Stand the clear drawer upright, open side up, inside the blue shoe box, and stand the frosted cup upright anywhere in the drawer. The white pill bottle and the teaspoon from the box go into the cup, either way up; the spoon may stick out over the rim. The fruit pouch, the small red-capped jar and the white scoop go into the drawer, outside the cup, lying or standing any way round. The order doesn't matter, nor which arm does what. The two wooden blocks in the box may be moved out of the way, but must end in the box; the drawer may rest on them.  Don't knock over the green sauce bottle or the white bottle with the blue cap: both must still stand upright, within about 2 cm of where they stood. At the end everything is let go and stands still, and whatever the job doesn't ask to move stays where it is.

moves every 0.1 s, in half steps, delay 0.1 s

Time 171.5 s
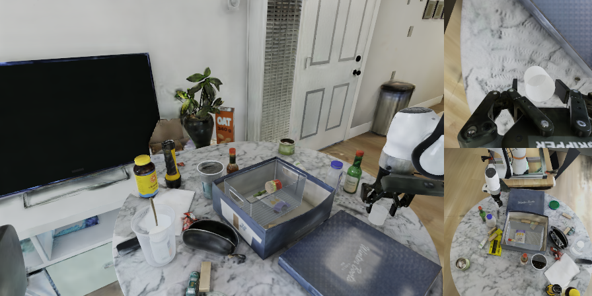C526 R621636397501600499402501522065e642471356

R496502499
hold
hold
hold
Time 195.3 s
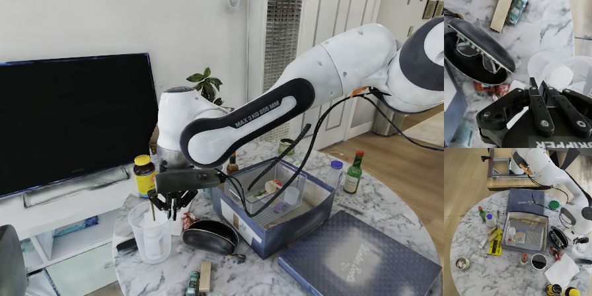C526 R457611372485599495409484463009e581514351

R531338508
R550334515496502494491
R585358529496502494491
R614384543494500493491
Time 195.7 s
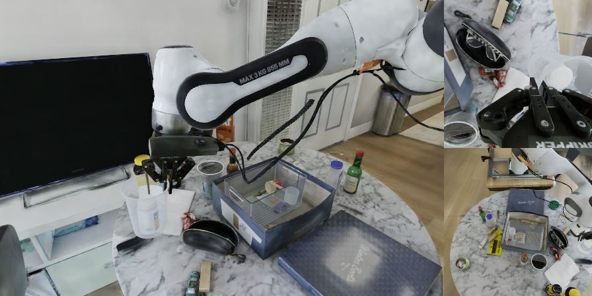C526 R457589374483599497409483463009e585504351

R627428548494498493491
R629458544494496493491e589404509
R621478537494496493491e579416501
R589486520495496496491
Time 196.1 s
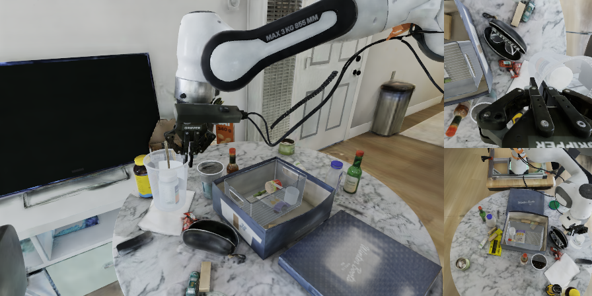C526 R472577383485599496408485464009e596491354

R582488522
R580488527
R587488535
R574488529
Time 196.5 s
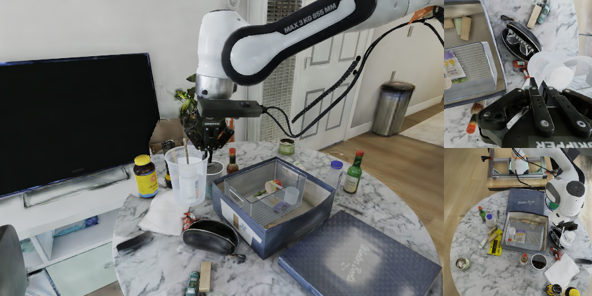C526 R484577388488599496408487464009e604484355

R576486530
R575484528497496503491
R581482530496496505491
R566482524496496505491
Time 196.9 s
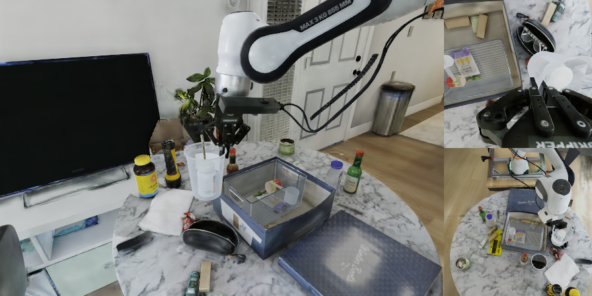C526 R496578395488599496408487464009e611479355

R569482527
R571482528
R576482532e543460472
R561480524e534466473
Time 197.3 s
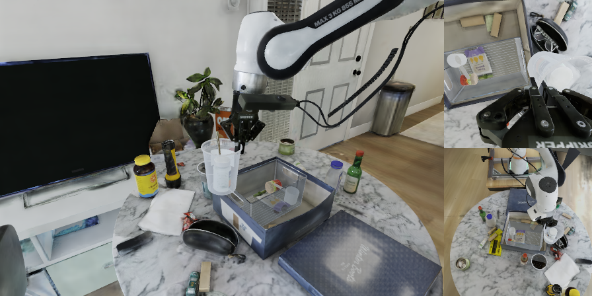C526 R507578401488599495408487464009e618475354

R564480528
R563480527
R560480528
R554482528
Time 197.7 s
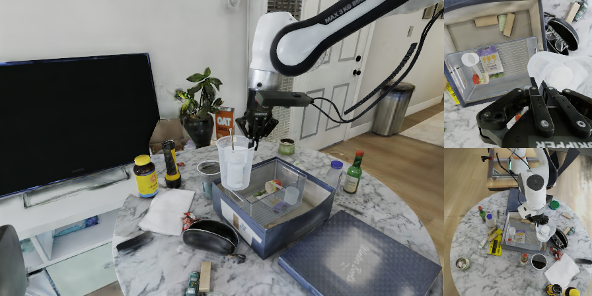C526 R517578406488599495408487464009e622472352

R541480521
R531480514
R522480509
R515480506500498506491
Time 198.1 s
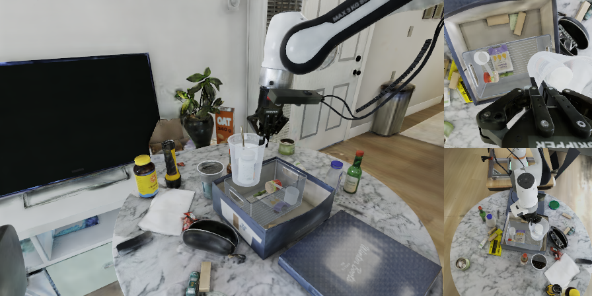C526 R525578410488599495408487464009e625470351

R510480506500498506491
R510480506498498506491
R510480506498496506491
R510480508498496506491
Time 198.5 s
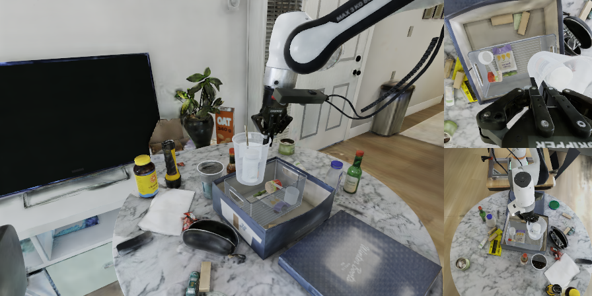C526 R528578412488599495407488464009e627469350

R507480505498496506491
R499480502498496506491
R494480498498498506491
R493480497498498506491
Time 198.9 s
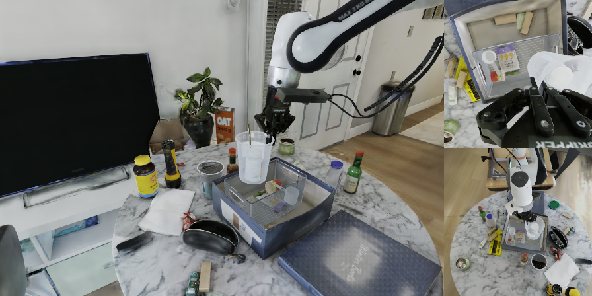C526 R530578413489599495408488464009e627468349

R493480497498498506491
R491480496498498506491
R492482499
R496486500
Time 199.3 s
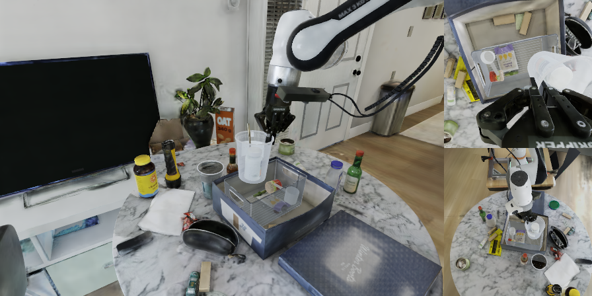C526 R530576413487599495408486464009e628468349

R498494499
R498498499
hold
hold
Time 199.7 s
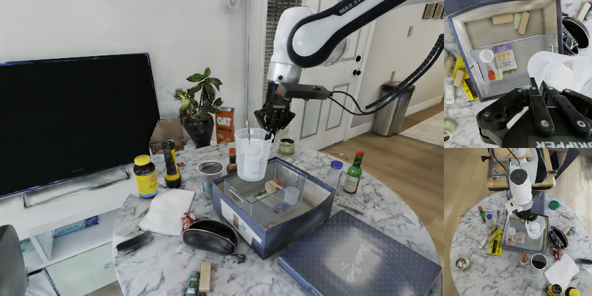C526 R529575413486599495408485463009e628467348

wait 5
R500528500
R502552501
R502578501
R502598507
R500582511
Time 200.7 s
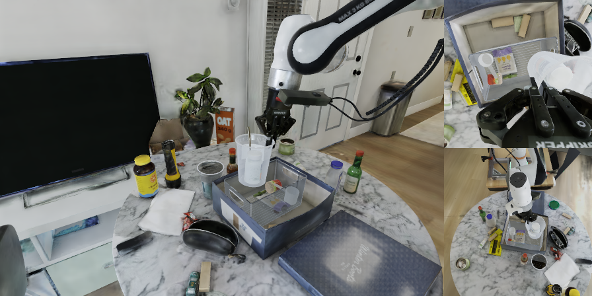C526 R530581411486599492408484464009e628469350

R496586511
R494588510
R492572510507500498491
R491576507507500498491
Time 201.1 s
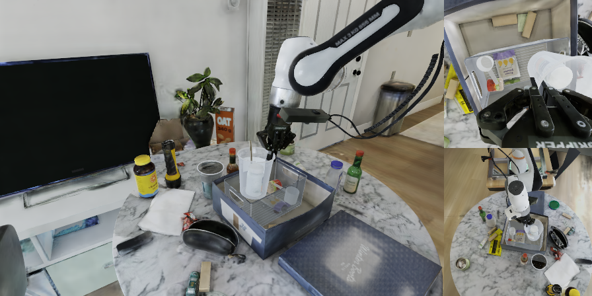C526 R531593411486599492409484463009e627473355

R490572509507502498491
R492562510507502498491
R492558510
R491552507
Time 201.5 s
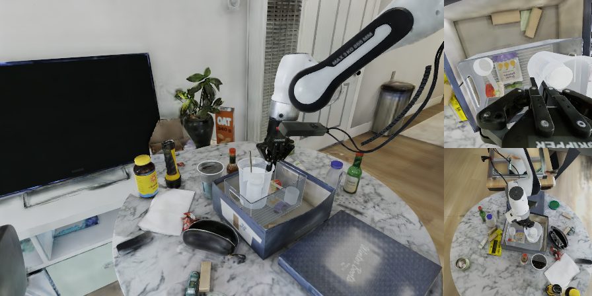C526 R531602411486599492409484463009e626476359

R491546507
R491540507
R491536507
R490532509
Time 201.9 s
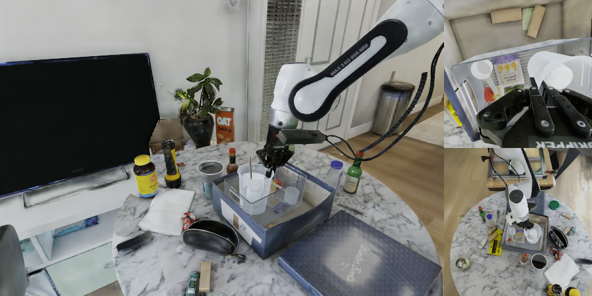C526 R531607411486599492409484463009e625479362

R490532509
R490526509
R490526509
R490526509
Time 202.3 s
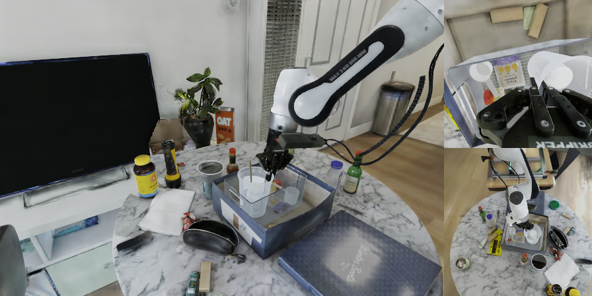C526 R532610411486599492409484463009e624480363

R490522509
R490518509
R489514511505502498517
R489512511505502498517
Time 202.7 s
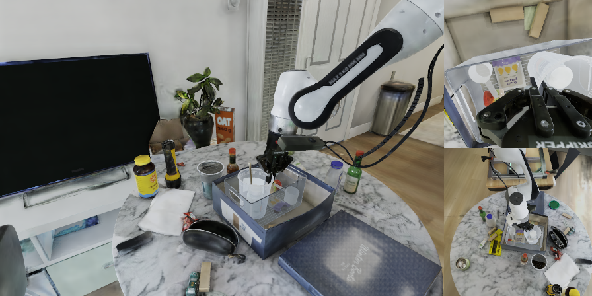C526 R532612411486599492409484463010e624481363

R490510509504502500516
R493508508503500499507
R496506505e488502497
R499504504e493500497
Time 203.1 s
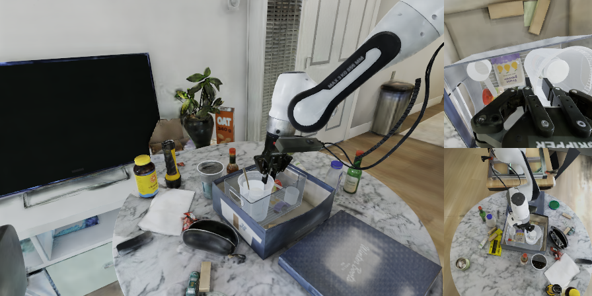C526 R530613412486599494408485463026e622482363

hold
hold
R501498496
R501498496
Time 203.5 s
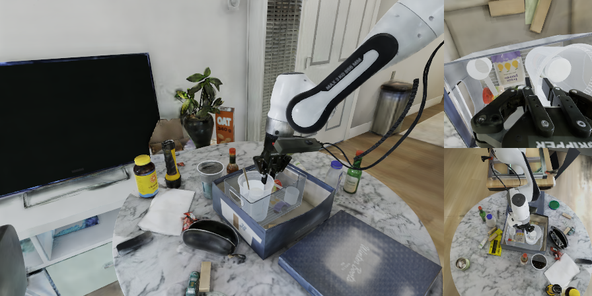C526 R530613413487599495408486463026e621482363

R501498496
R501498496
R501498496
R503498497
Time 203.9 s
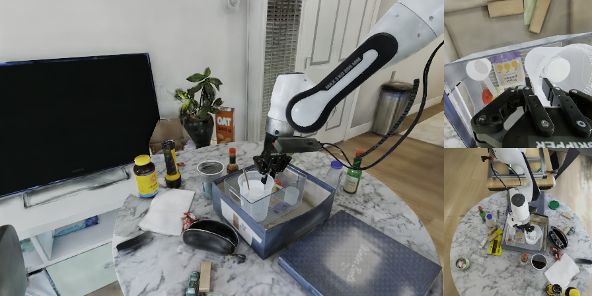C526 R530613413486599494408485463026e621482363

hold
hold
hold
hold
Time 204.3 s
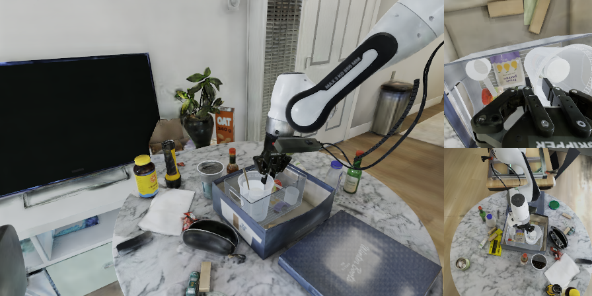C526 R530613413486599494408485463026e621481363

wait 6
R506476500
R510452502
R516416504
R523390502
R527366502
R532354500
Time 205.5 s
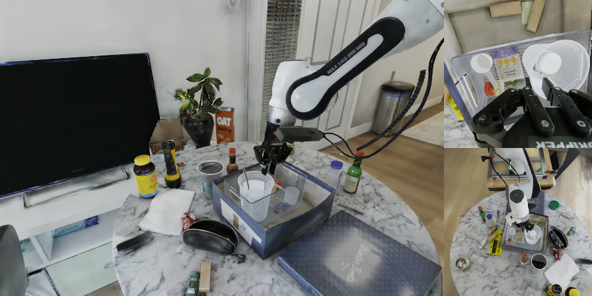C526 R530602414485599494408484463026e623477359

R533370498
R531392497
R524436494
R517470494
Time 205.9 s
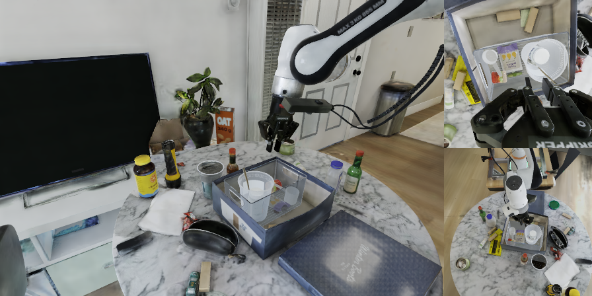C526 R533583415486599495408485463026e628469351

R511494494
R508502497
R505502498
hold
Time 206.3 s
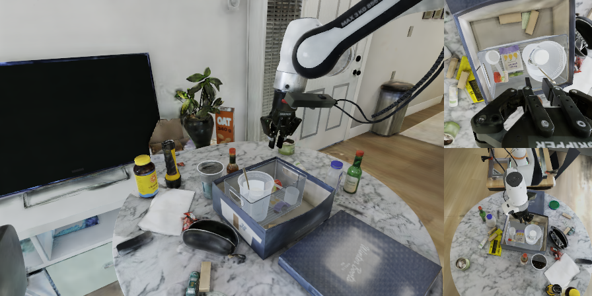C526 R535581414487599495408486463026e628467348

hold
hold
hold
hold
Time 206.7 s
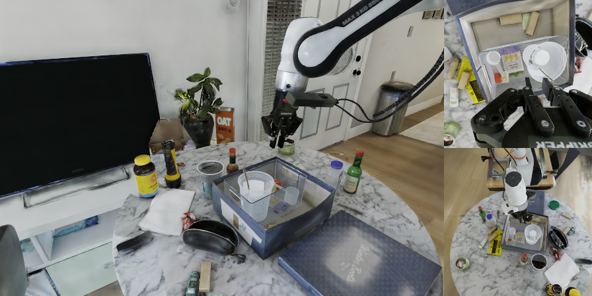C526 R535581414486599495408485463026e629467348

hold
hold
hold
hold
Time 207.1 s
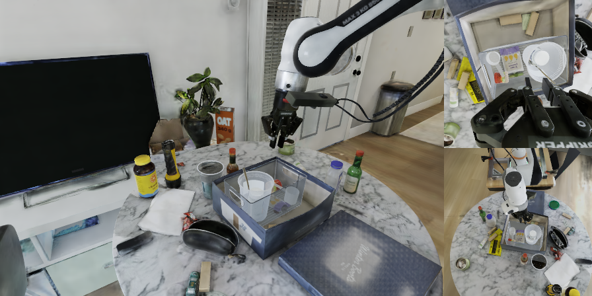C526 R535581414486599494408485463026e629467348

hold
hold
hold
hold
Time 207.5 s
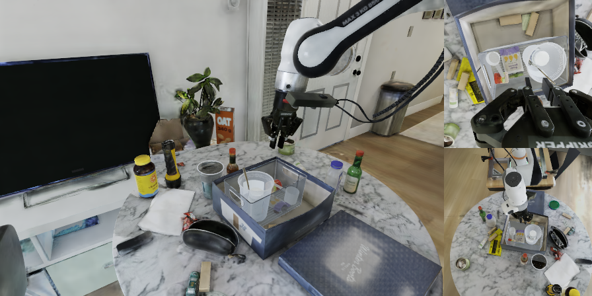C526 R535581414487599494408485463026e629467348

R499498504
R499498504
R499498504
hold
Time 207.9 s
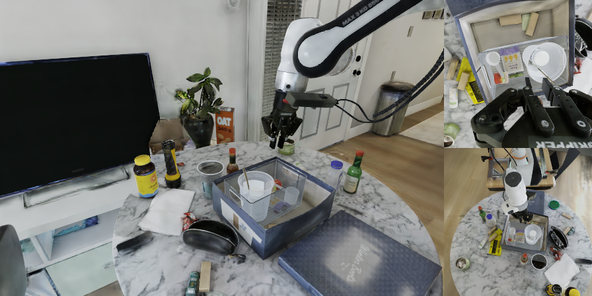C526 R535581414486599494408485463026e629467348

done
